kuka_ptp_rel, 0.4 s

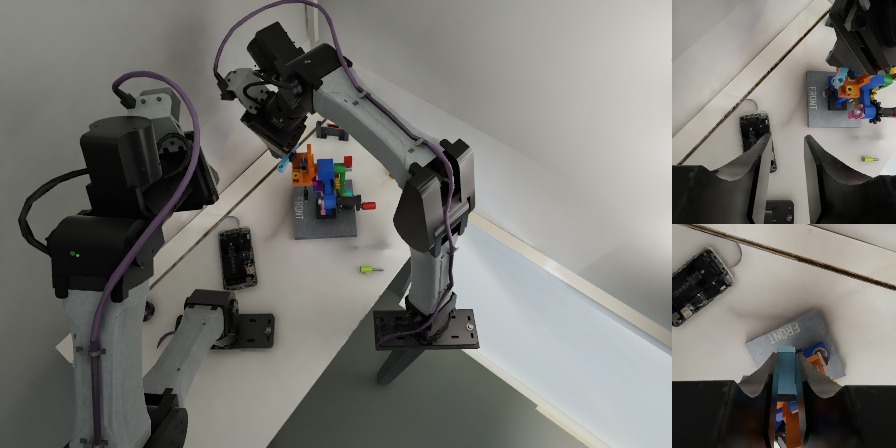R joints 41 105 107 -62 -14 -22, 302 91 216, 21 50 -84, 92 -39 -1, 13. L joints -5 39 76 -68 0 -11, 164 182 325, 85 -9 -51, 0 -99 17, 26. Camera -192 -8 837, 47 -2 -88, -2 -100 1

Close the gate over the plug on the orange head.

R: PTP_REL {A1 -0.01, A2 -0.12, A3 -0.16, A4 0.24, A5 0.03, A6 0.20}
R: GRIP(0.0)
L: GRIP(26.5)
